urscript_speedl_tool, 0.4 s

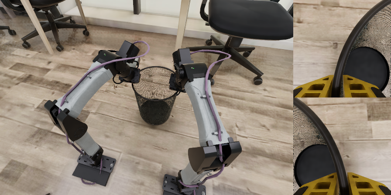R 157 484 459, 13 83 55, 96 3 -27, 9. L -59 489 517, 24 82 52, 96 -12 -25, 9. Camera 810, 0 78 63, 100 0 0

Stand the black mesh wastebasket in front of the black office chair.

speedl(in_tool([0.001, 0.009, 0.005, -0.03, 0.00, 0.04]), a=5) # right
rq_move(255) # right
speedl(in_tool([0.002, 0.004, -0.003, -0.02, 0.02, -0.02]), a=5) # left
rq_move(255) # left
